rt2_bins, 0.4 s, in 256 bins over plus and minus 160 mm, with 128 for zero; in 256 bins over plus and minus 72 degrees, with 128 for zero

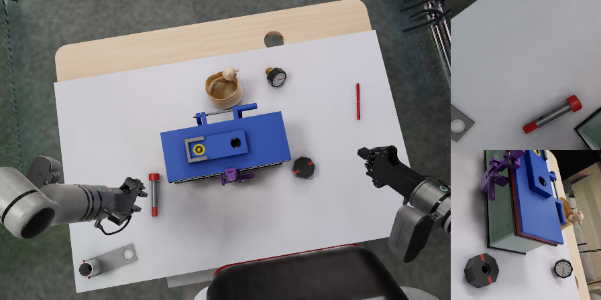R 249 -257 165, 70 38 -61, 68 -9 72, 0. L 234 196 147, 3 -26 -96, 80 -58 18, 27. Camera 155 35 984, 18 -3 -98, -17 -98 0

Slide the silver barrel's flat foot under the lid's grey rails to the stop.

0 128 128 128 128 128 128 255 80 199 118 113 144 168 75
